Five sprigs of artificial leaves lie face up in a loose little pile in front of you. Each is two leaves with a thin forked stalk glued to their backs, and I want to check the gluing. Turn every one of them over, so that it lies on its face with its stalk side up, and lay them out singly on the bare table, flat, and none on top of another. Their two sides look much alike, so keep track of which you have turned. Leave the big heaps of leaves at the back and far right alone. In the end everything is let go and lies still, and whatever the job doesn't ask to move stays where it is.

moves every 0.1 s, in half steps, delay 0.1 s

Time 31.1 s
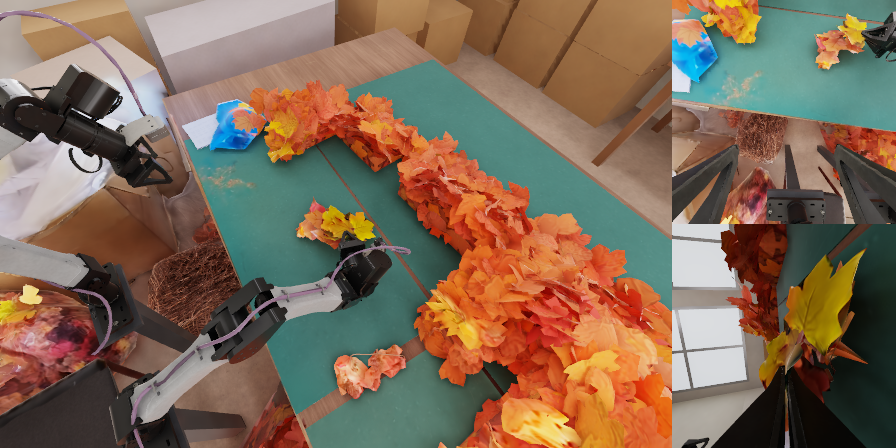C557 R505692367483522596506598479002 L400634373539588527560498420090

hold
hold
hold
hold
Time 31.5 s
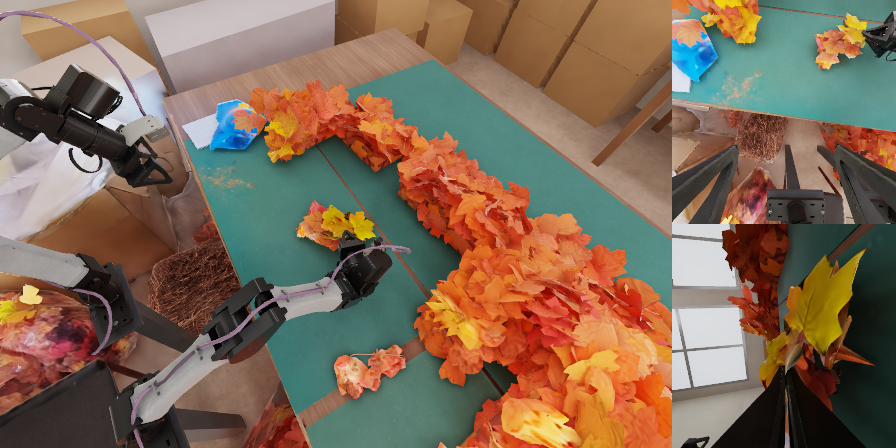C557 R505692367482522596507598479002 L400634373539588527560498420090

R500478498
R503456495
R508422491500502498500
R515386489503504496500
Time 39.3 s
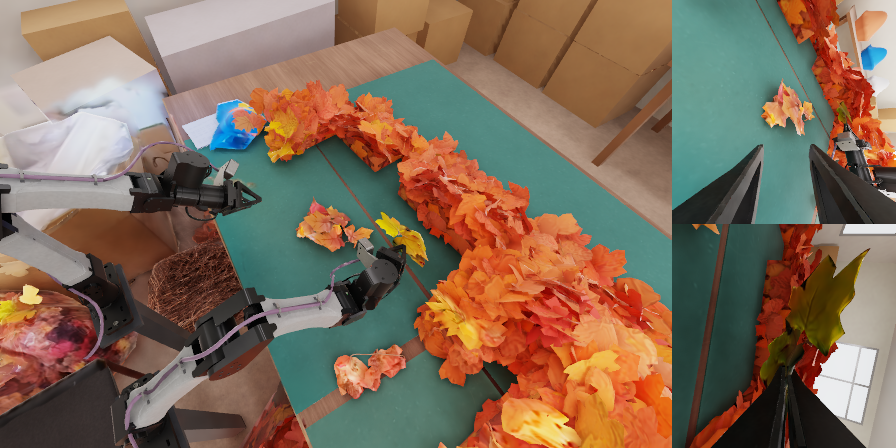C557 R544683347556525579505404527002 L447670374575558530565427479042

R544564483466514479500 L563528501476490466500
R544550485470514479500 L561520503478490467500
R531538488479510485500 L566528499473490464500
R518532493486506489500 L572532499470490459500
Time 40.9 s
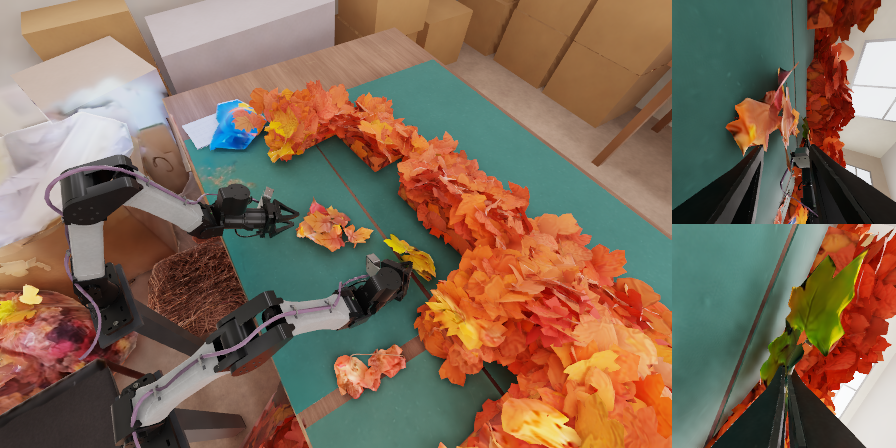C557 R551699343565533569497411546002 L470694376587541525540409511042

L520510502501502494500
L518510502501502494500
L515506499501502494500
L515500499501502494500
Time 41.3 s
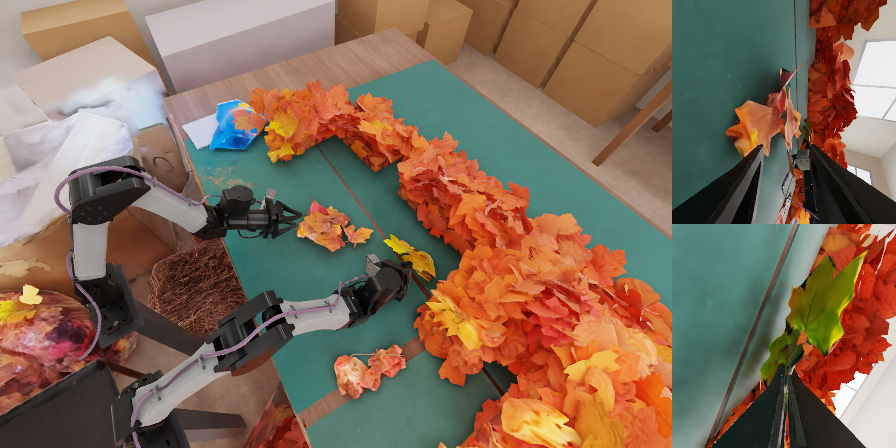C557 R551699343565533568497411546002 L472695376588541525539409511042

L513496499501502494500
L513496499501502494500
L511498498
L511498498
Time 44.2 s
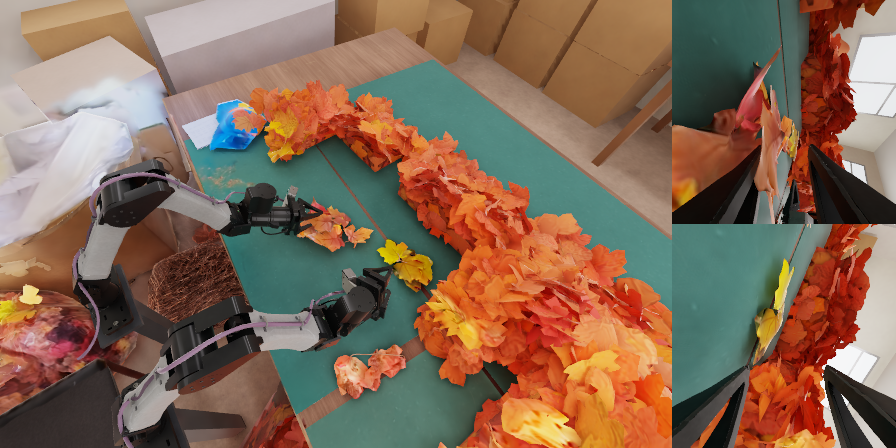C557 R533690328565535568500411546070 L487696379590537523536407510039

R450470483511506525500 L494512507499496504493
R451472490513506525500 L495510505501496504493
R443474488513506527500 L494508507501496504493
R462468496511504517500 L495508505501496504493
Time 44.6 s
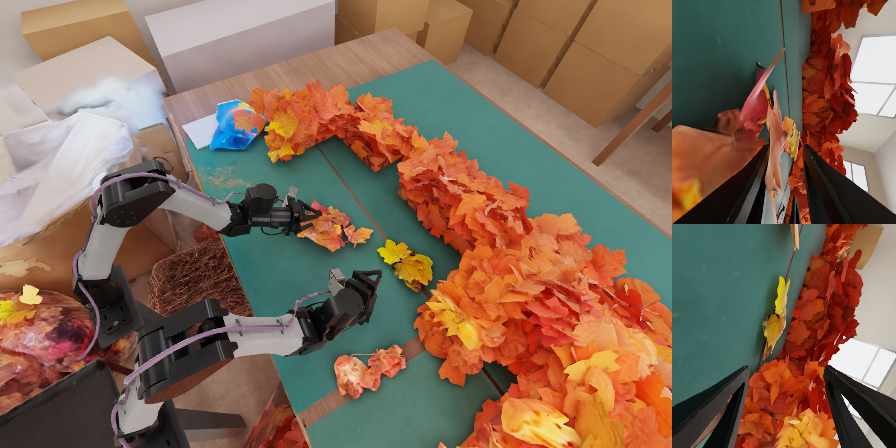C557 R524688324563541567513410543070 L487696379590537523536407510029

R467466499510504512500 L495508503499498504493
R470474498510504512500 L495506503500498502493
R466478497507504514500 L498504502500500502493
R472476496508506512500 L498504502500500502493
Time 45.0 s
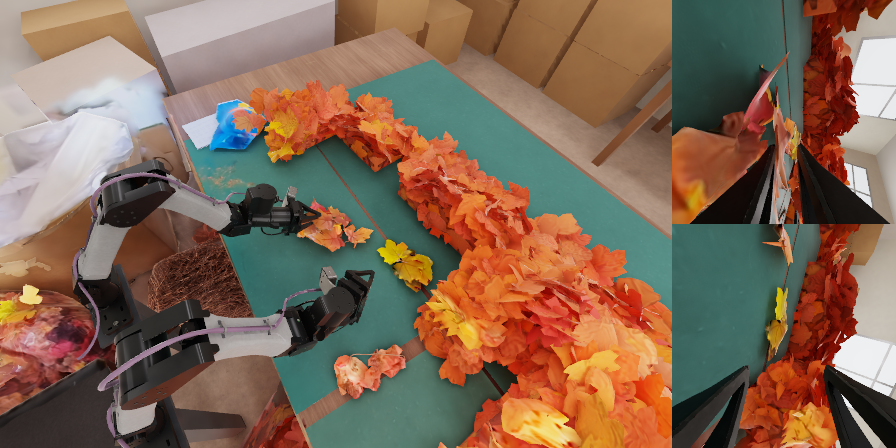C557 R519686323561543567520410539070 L487697380589538524537408511019

R478472497508504510500 L498504500500500502493
R480474498506504509500 L498502500500500500494
R480476498506504509500 L500500500500500500495
R478478497506504509500 L500500500500500500495
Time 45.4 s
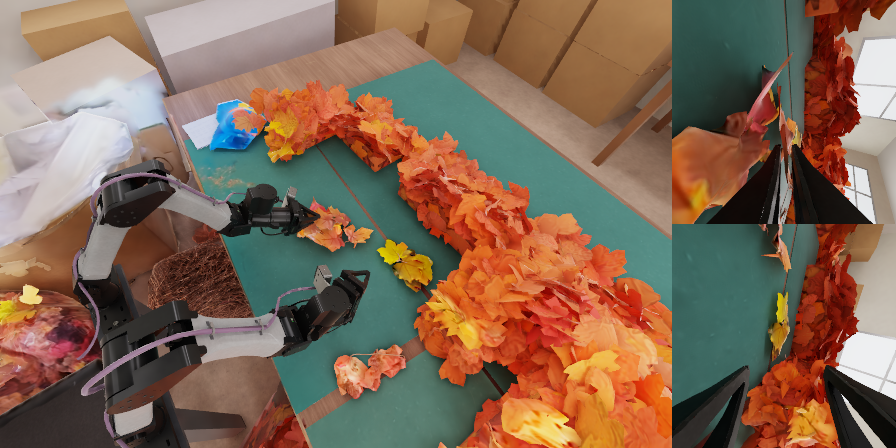C557 R516685323560545567526411537070 L486697379589539524537408511008

R480480498505504507500 L500500500500500500495
R488482499505502503500
R492482500
R496482499
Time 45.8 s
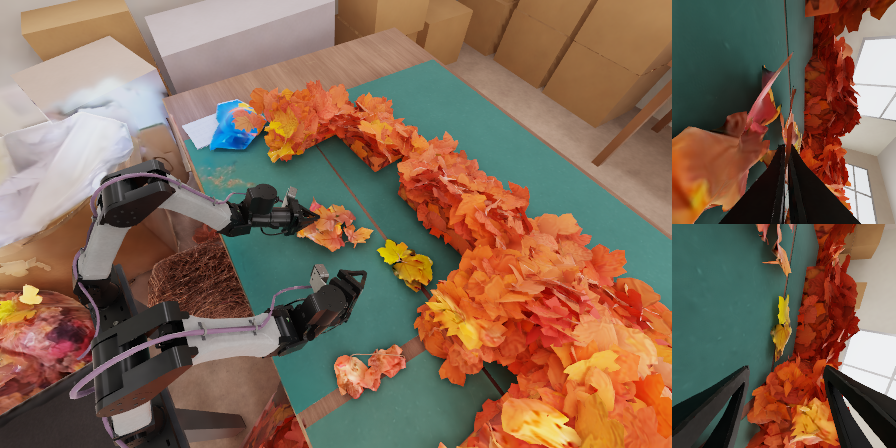C557 R514685323559546566529411536070 L486697379589539524537408511002

R496480501 L500500500500500500506
R498480502
R498482502
R498486502
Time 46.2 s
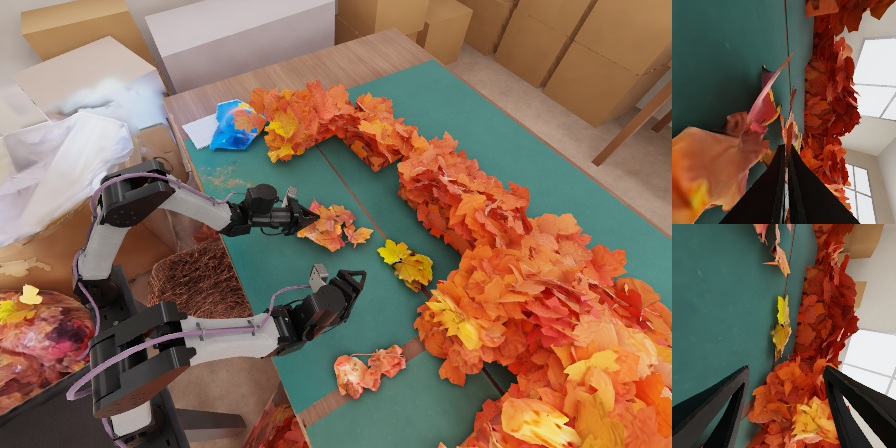C557 R513683323559545566529411535070 L486697379589539524537408511002

R498494502
hold
hold
hold
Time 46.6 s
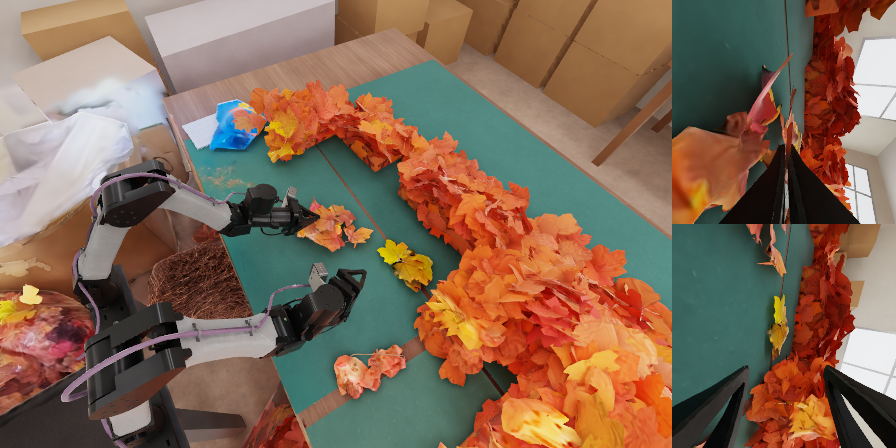C557 R513682323560545567529411534070 L486697379589539524537408511002

L500474500501500496500
L500448500503500495500
L500412508507498485500
L501376515512498474500
L501374545522492474500
L498394569527488479500
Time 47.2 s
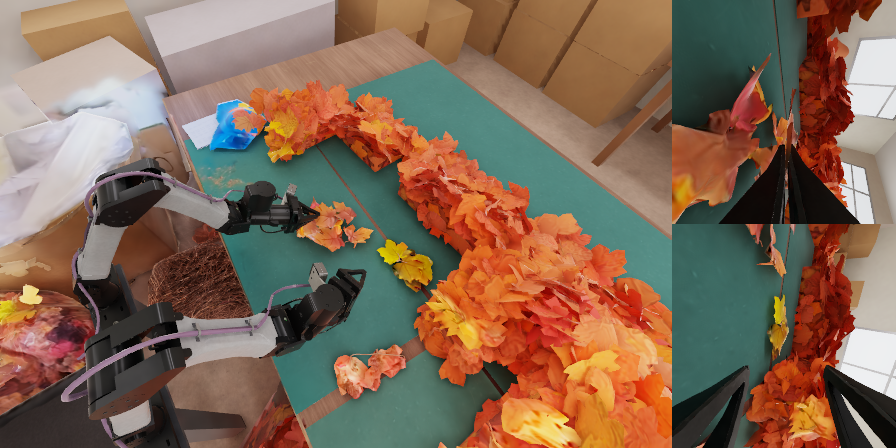C557 R513682323560545567529411534070 L487691380590536525534407509002

L495422593529482488500
L496438577524486491500
L498450577526486495500
L499472575526486503500
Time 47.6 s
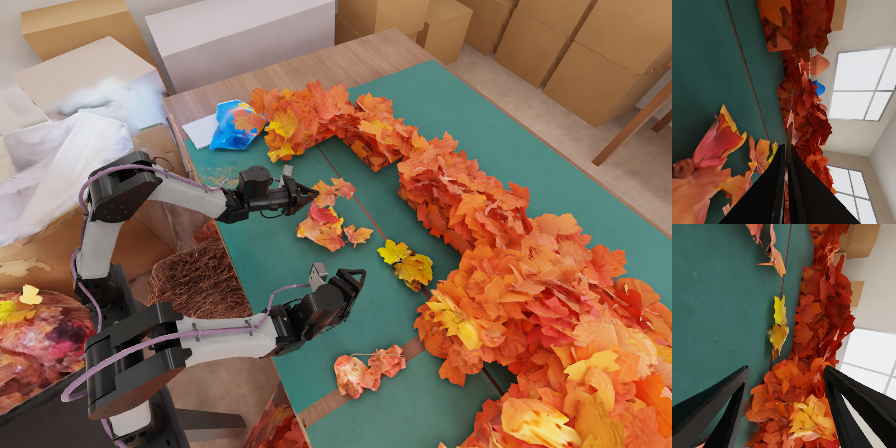C557 R513682323559545567529411534070 L487682392590527535528404502002

L498482589527482506500
L494492576523484509500
L490498578520484510500
L491498580522484513500
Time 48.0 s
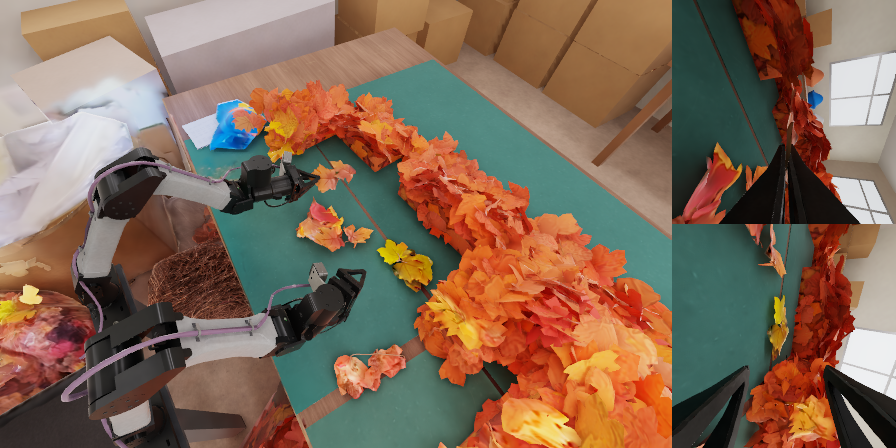C557 R513682323559545567529411534070 L487679404586524545530405493002

L496494589524482513500
L492494576520484512500
L490496565518486512500
L490498555516488512500
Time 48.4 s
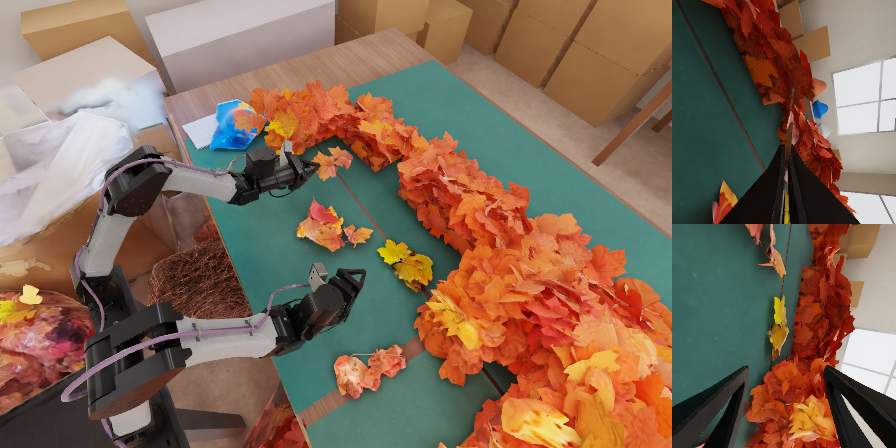C557 R513682323559545567529411534070 L486678417580523555536408486002

L495498552514490511500
L494500548512490509500
L491498541511492508500
L493498533509492508500
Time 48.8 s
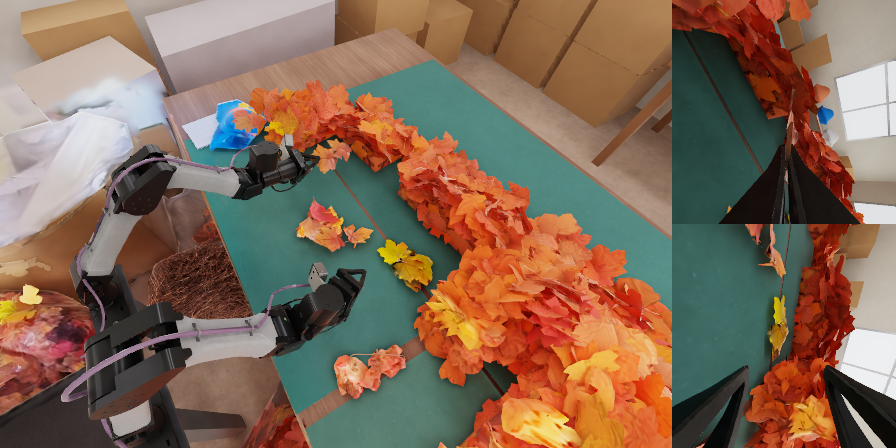C557 R513682323559545567529411534070 L486678423577523560540410483002

L494498529507494506500
L496496528507494506500
L494496527507494506500
L494498529507494506500
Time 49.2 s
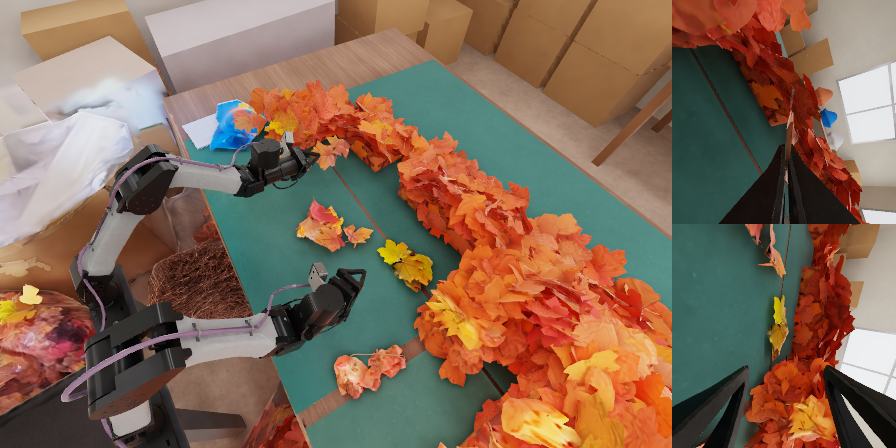C557 R513682323559545567529411534070 L486678426575523562542411482002

L493496525505496503500
L494496519505496503500
L495498513
L498496510
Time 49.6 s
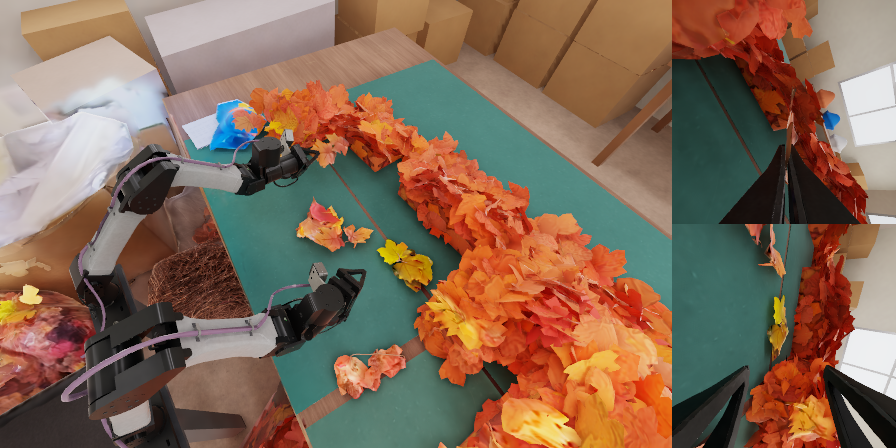C557 R513682323559545567529411534070 L486679428574523563544412481002

L498496508
L498496508
L498496508
L497496505
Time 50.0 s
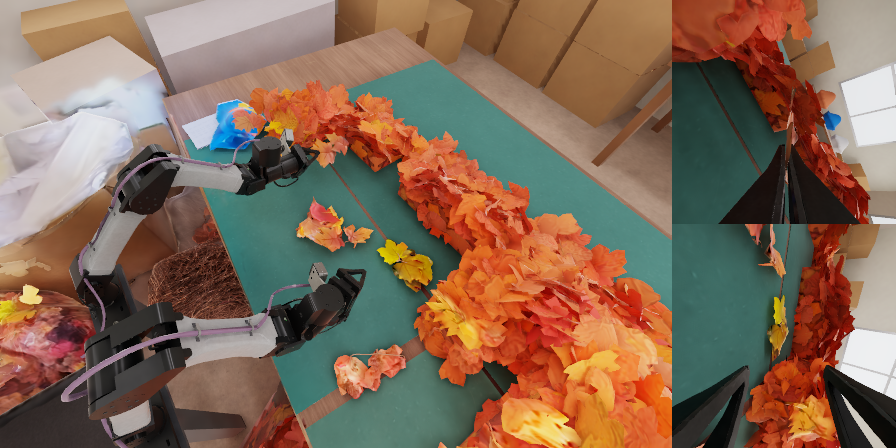C557 R513682323559545567529411534070 L486678429574523564544413480002

L497498504
hold
hold
hold
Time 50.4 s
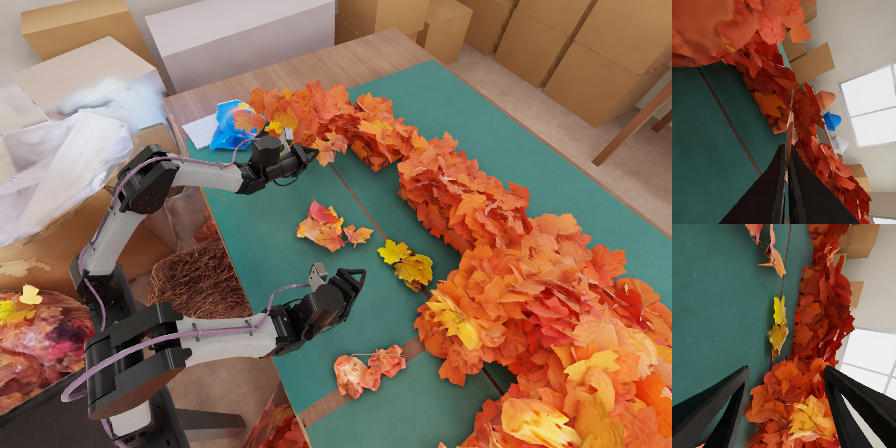C557 R513682323559545567529411534070 L485678430573522564545413480002

hold
R476500517501502504495 L500500500519506518500
R453502537503502507495 L500500500540512535500
R434500550504504509493 L500500500557518551500
R434488552507508508493 L500498500565520559500
R443480545507512506493 L500498500571522562500
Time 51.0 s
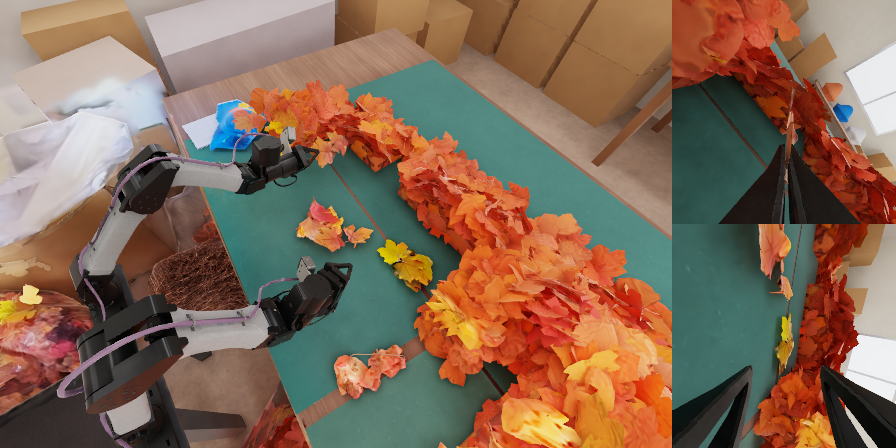C557 R503685330555548569532412536062 L485678430573523564556426463002

R450478543507514506493 L500498498572522564500
R473482523505514503493 L500498498554516546500
R471486522507516504493 L500498498553516548500
R466490524507516506500 L500498498559518551500
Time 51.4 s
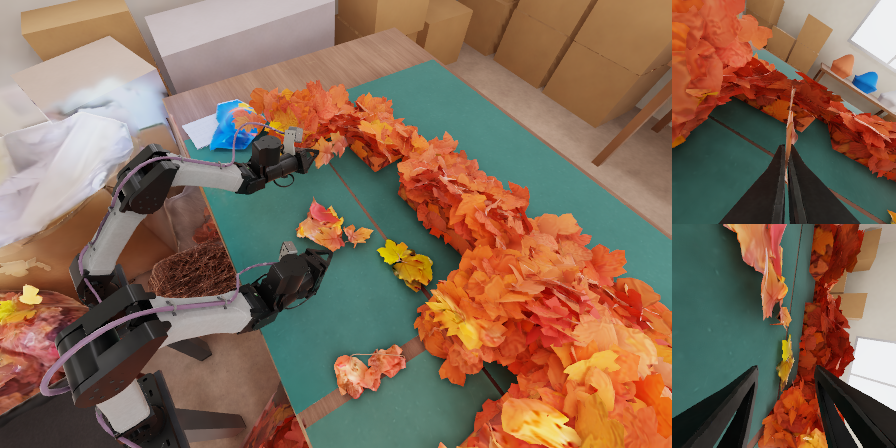C557 R493684339553548570535413534050 L485678430573523564567462437002

R451490537507516508500 L500498498567520559500
R455500550507514506500 L500498498576524567500
R467516550507514506500 L500498498584526575500
R487522532507516506500 L500498498572522564500
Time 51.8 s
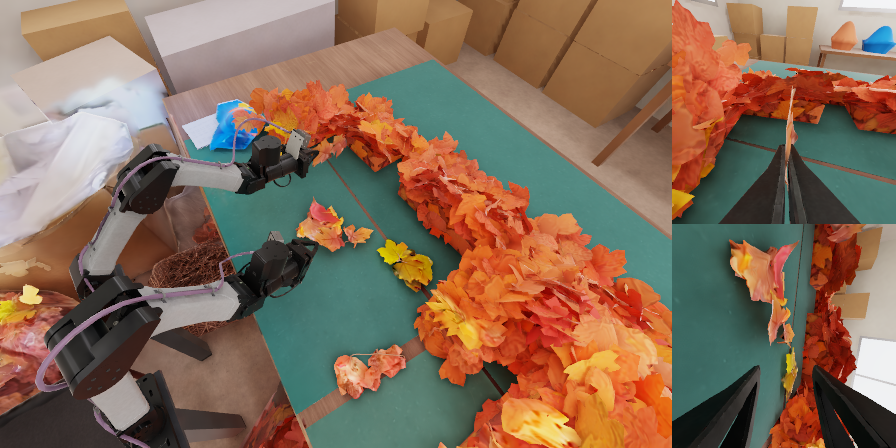C557 R482684348552548571537413532049 L484678431573524564564507424002

R514552523503516505500 L500498498578524567500
R534570521502514502500 L500498498583526573500
R537558518502512500500 L500498498569520561500
R530528512504510499500 L500498498576522567500
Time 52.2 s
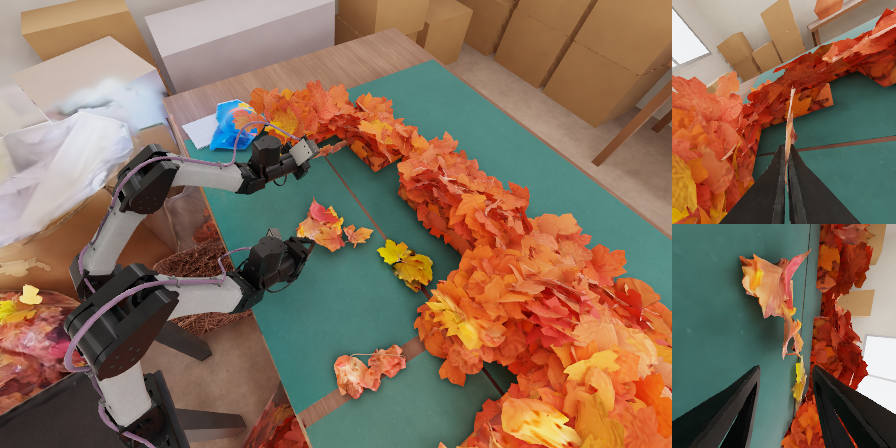C557 R481694351552550569541414531049 L484677431573524564548549427002

R525494507507510495500 L500498498586526575500
R525480509507508495500 L502498498598530586500
R521486506505508497500 L502500498604532591500
R518492504504508499500 L499526506582536568500
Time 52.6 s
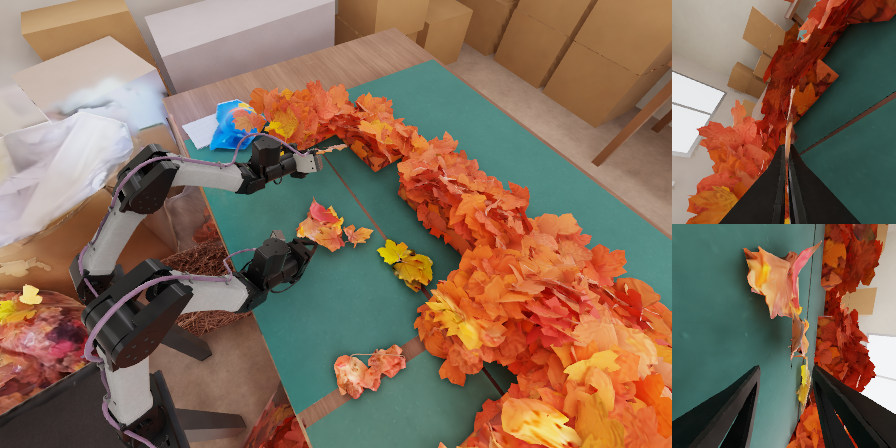C557 R483696352553550569541414530049 L485677431572524565514587452002

R516496501502508498500 L495556515556538544500
R514498501502506498500 L492566519534538523500
R510502500 L494566517522536513500
R507506497 L505542505516536503500
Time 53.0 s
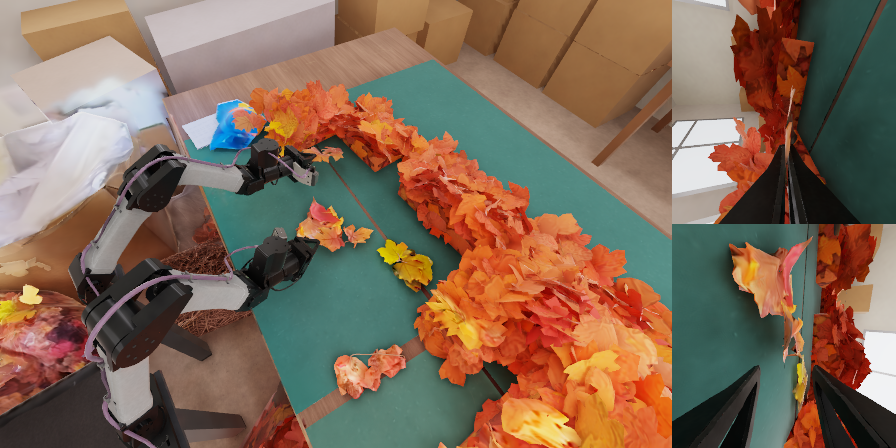C557 R484694353555548568541413528049 L482687435575527560483596477002

R503508496 L517514495515536497500
R502504498 L520500490512532492500
L519498490510528492500
L514502491508524493500
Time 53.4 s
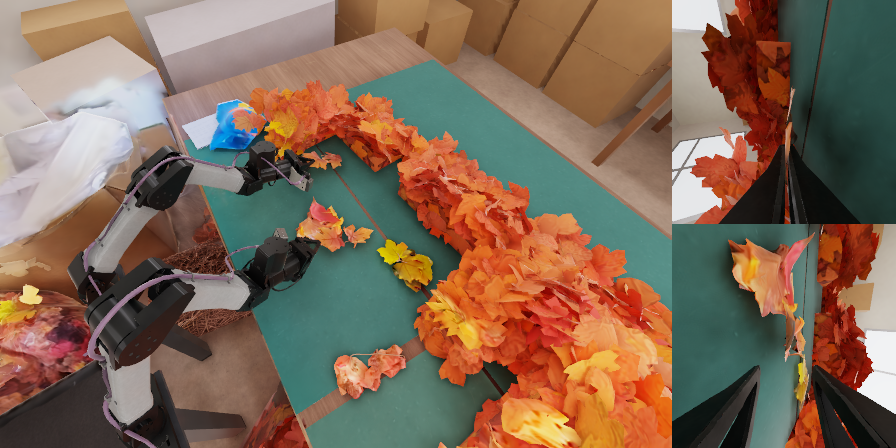C557 R484695353556548568541413528049 L481694437581527552477596485002

L510506490505518495500
L510506490501514494500
L511506488501510494500
L510504490502508492500
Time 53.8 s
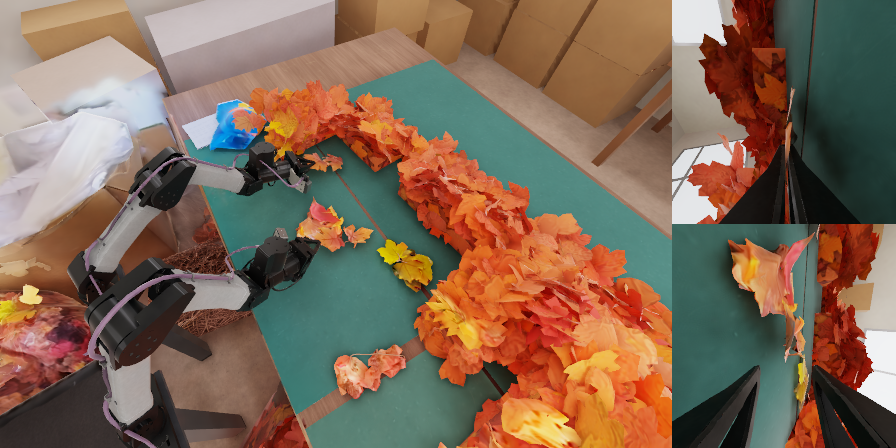C557 R485695353556548568541413528049 L481697437584526548476596488002

L508504489499508494500
L510498490499508494500
L510494492499508494500
L510490492500506492500
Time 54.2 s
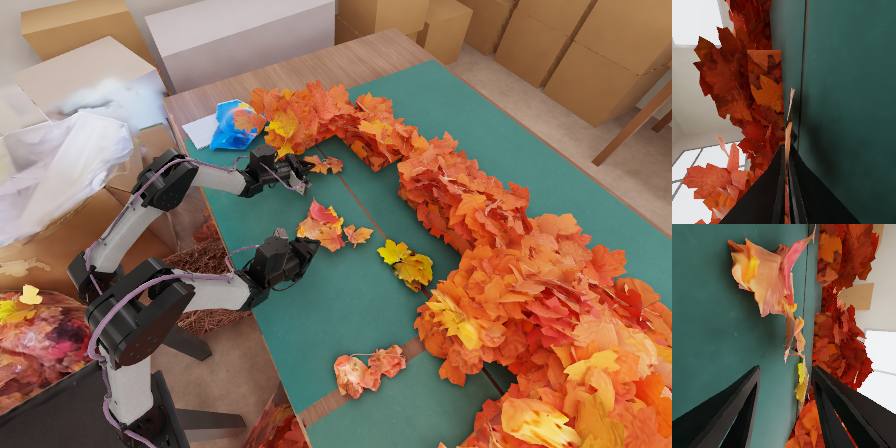C557 R485695353556548568541413528049 L481699437584526547476596488002

L508492491499506494500
L506494491499506494500
L506494491499506494500
L506496491499504496500
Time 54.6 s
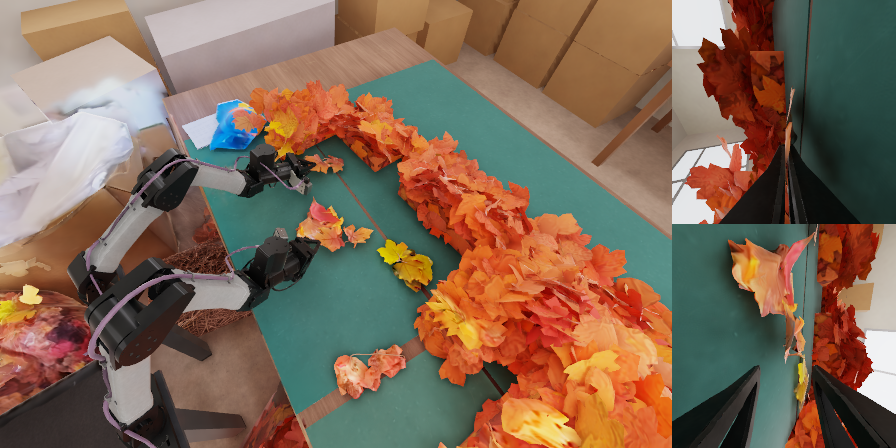C557 R485695353556548568541413528049 L482698437585524546478597490002

L504498493
L503500496
L501502496
L501504496
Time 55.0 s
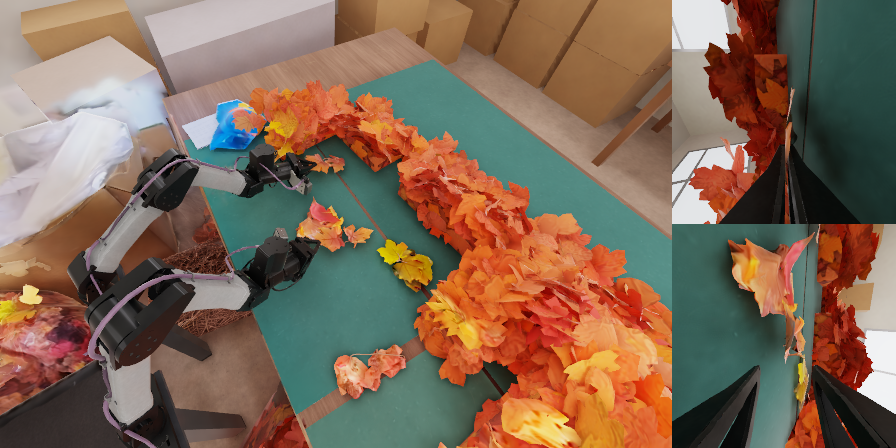C557 R485695353556548568541413528049 L482697436586523546479597490002

L500504498
L500504498
L500504498
L500504498
